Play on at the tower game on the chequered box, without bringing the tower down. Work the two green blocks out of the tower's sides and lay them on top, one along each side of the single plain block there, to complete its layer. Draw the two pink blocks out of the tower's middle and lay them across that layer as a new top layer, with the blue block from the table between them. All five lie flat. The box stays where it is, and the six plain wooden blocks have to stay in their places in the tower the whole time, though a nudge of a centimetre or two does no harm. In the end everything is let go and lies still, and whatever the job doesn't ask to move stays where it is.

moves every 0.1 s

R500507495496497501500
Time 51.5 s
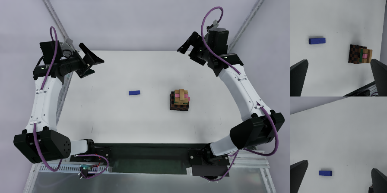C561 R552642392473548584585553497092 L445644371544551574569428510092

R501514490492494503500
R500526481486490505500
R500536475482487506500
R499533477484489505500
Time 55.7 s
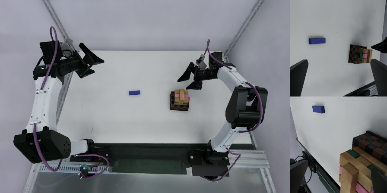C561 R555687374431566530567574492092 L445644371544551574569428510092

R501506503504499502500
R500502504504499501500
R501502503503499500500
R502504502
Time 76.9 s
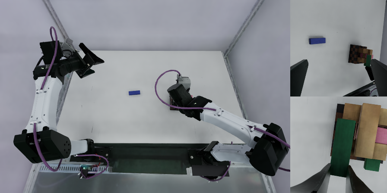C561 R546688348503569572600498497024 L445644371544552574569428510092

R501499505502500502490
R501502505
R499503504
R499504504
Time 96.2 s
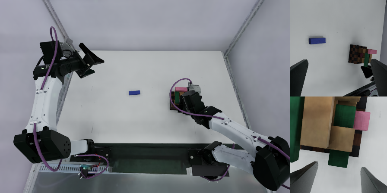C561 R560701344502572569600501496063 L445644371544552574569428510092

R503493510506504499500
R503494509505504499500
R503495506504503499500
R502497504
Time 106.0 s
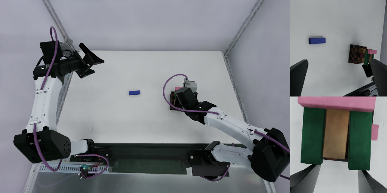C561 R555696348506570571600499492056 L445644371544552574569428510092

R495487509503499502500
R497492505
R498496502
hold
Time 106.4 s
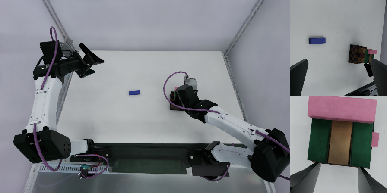C561 R554693350504568573600501493056 L445644371544552574569428510092

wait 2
R499498493500501501500
R497497487499502501500
R501495484496509505500
R507495482493516508500
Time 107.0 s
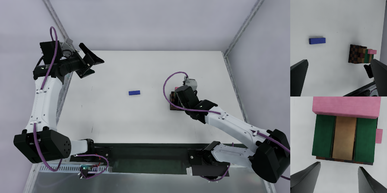C561 R553692348503569572600504491056 L445644371544552574569428510092

R516496485491523510500
R521499485489525510500
R527502486487526510500
R528503486486526511500
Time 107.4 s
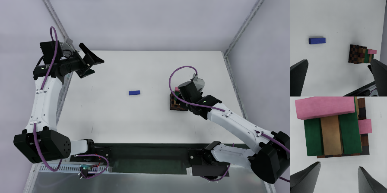C561 R557689347510574566594514470056 L445644371544552574569428510092

R527505486485526512500
R524506484484525512500
R523507484484524512500
R522507483484524512500
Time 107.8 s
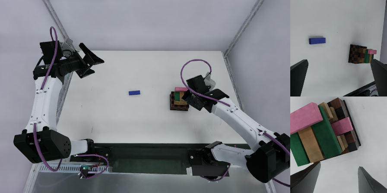C561 R564687347515582555582521447056 L445644371544552574569428510092

R521507483484524512500
R519507484483524513500
R517507486483524513500
R515507487483524513500
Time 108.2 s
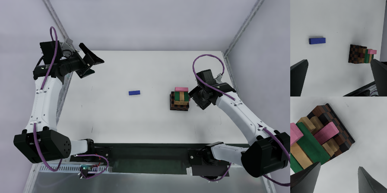C561 R571687347516589543565523427056 L445644371544552574569428510092

R512507488484524513514
R510507489484523514514
R507508491484524514510
R506508493483524514500
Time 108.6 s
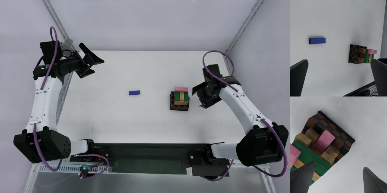C561 R574687349512595530544522413069 L445644371544552574569428510092

R503508496483524514500
R501508497483524514500
R499508498484525514500
R498508498483525515500
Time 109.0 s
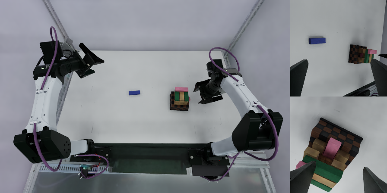C561 R576689354505598518521517404069 L445644371544552574569428510092

R497508498483526515500
R497508498483526515500
R493513498485520511500
R489519498487513508500
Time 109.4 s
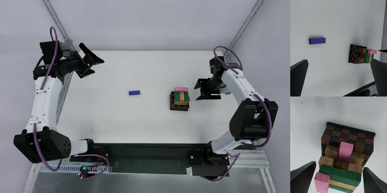C561 R576691359497599510500510401069 L445644371544552574569428510092

R486525495490508505500
R486526493492505503500
R489521491494504502500
R489523488493502502500
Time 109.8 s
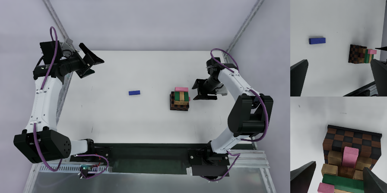C561 R574695361495599508495508400069 L445644371544552574569428510092

R490524486492502501500
R491525485492502501500
R492521483492502501500
R493519483492502501500
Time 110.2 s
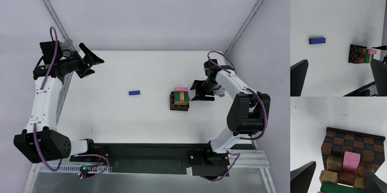C561 R572699362494599508495508400069 L445644371544552574569428510092

R493519483492501501500
R493521483492501501500
R492522481491501501500
R493521481491501501500
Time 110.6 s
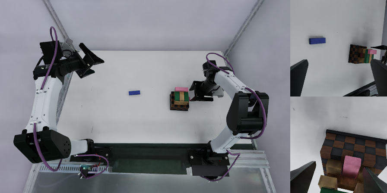C561 R572701362494599509495508400069 L445644371544552574569428510092

R494517482492501500500
R495514482492501500500
R495513481492502500500
R496512480491502501500
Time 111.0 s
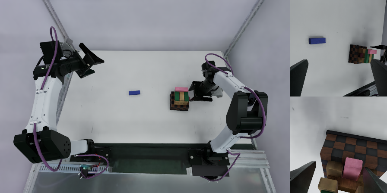C561 R571702362494599509495509401069 L445644371544552574569428510092

R496512480491502501500
R496512480491501501500
R497511482492501500500
R498507486494500500500
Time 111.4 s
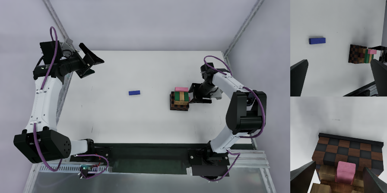C561 R570705360494600505494505400069 L445644371544552574569428510092

R499503491496500500500
R500500494
R500500496
R500500498
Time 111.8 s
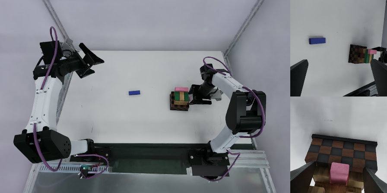C561 R570705358494600502494502400069 L445644371544552574569428510092

hold
hold
hold
hold
R500499501500500500460
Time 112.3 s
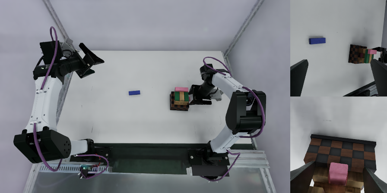C561 R570705358494600502494502400064 L445644371544552574569428510092

R500499501500500500460
R500499501500500500460
R500499501500500500485
R500499501501500500490
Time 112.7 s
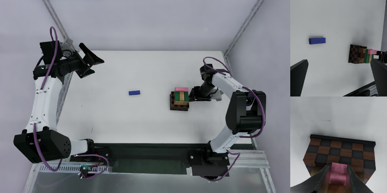C561 R570705357494600502494501400024 L445644371544552574569428510092

R500499502501500500493
R500499502501500500493
R500499501501500500493
R505500502501501499490
R510501502501501498490
R516501502
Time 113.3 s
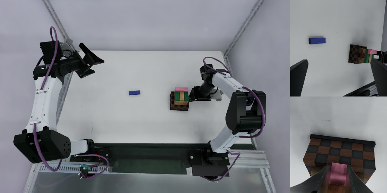C561 R570705357494600502494501400024 L445644371544552574569428510092

R519501501501499498490
R525501501
R527501501501498497490
R527501500501498497490
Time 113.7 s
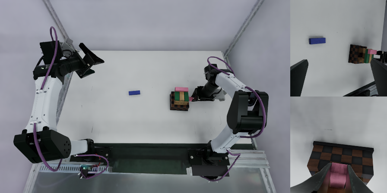C561 R575705358494600502493502400024 L445644371544552574569428510092

R527501500501498497490
R527499499502498497490
R527497500502498497490
R524493500504498498490
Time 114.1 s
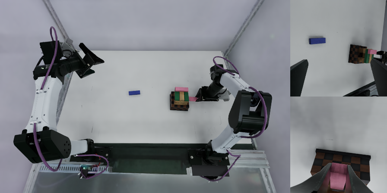C561 R581705357494600502493502400024 L445644371544552574569428510092

R522490501505499498490
R522484500504499498490
R523479499504498498490
R518466497504498498490
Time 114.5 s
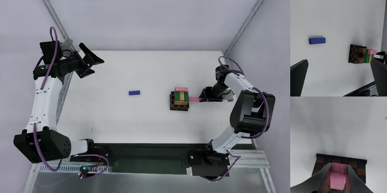C561 R587704356494600502493502400024 L445644371544552574569428510092

R512454496504498498490
R506446494504499499490
R504444490
R495455488500499500490
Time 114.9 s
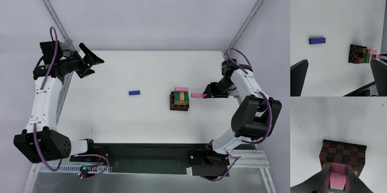C561 R588691356495600505494505400024 L445644371544552574569428510092

R486466487
R473478488498500501490
R462485489
R457487492500502501490
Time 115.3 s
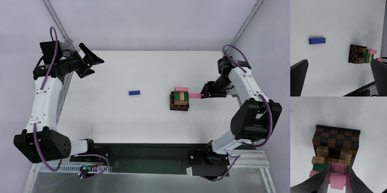C561 R580686353494600502497502400024 L445644371544552574569428510092

R460489494501504500490
R471492495500505500490
R477495495500505500490
R482496496501505500490
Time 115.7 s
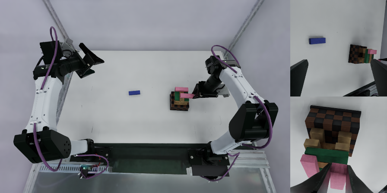C561 R569685352494600501496501400024 L445644371544552574569428510092

R484496496501504500490
R487496496501503500490
R492499497501503500490
R495502497502503500490
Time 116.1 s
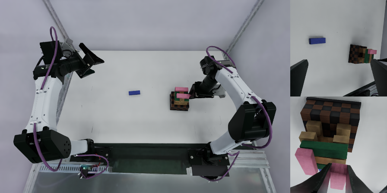C561 R565686351494600500494500400024 L445644371544552574569428510092

R497503497
R498504499503501500490
R499503503504501500490
R500504504504501500490
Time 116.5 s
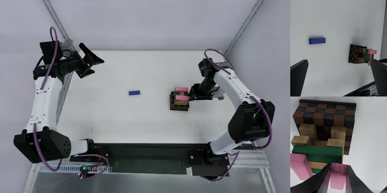C561 R564688350494600498493498400024 L445644371544552574569428510092

R500502504504501500490
R500499504504501500490
R500498504504500500490
R500497503504500500490
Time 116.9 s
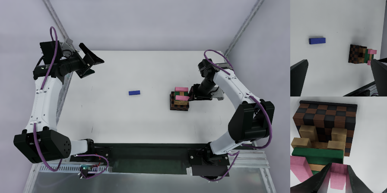C561 R564689350494600499493498400024 L445644371544552574569428510092

R500497502504500500490
R500497502503500500490
R500497502503500500490
R500497502
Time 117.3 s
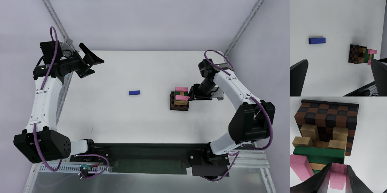C561 R564689350493600500493500400024 L445644371544552574569428510092

R500498501
hold
hold
hold
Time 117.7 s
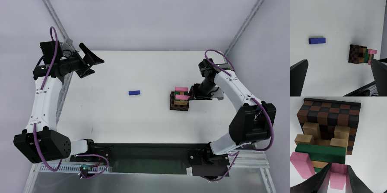C561 R564688350493600502493502400024 L445644371544552574569428510092

hold
R504504500499500499490
R507507500498499498490
R506508500497499498490
R505509501497499498490
R504510500497499498490
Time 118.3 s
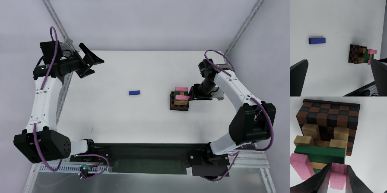C561 R564689350494600502493502400024 L445644371544552574569428510092

R504510500496499498490
R504509500496499498490
R504508500497499499490
R503507500497499499524
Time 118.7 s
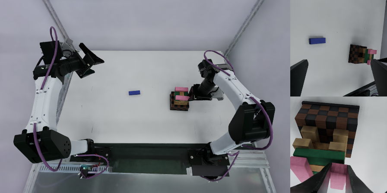C561 R564689350494600501493501400025 L445644371544552574569428510092

R503506500497499499524
R503506500498499499520
R503504500
R502501501
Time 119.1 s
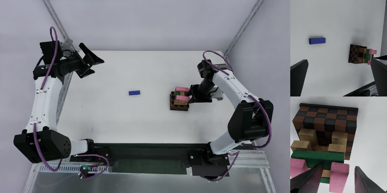C561 R564691350495600499494499400046 L445644371544552574569428510092

R502500501
R502500501
R505493501
R508485501
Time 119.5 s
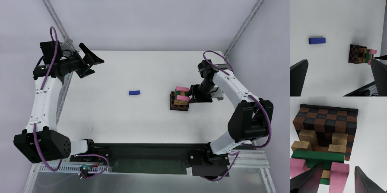C561 R565691350495600499494499400046 L445644371544552574569428510092

R505477504501496499500
R500472505502492498500
R485478507504486497500
R472486507504482495500
